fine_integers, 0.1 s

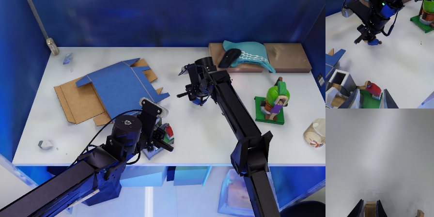R 624 -149 43, 49 20 -85, 33 -94 -3, 11. L 387 -14 212, 70 -57 -44, -63 -78 1, 24. Camera -6 3 854, 57 -3 -82, -6 -100 0
62364,-14918,4289,-28676,-4743,-8071,1118,38662,-1362,21238,22613,-7958,14080,2355

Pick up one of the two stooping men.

62854,-15291,6494,-28721,-4865,-8568,0,38663,-1391,21240,22602,-7981,14072,2400
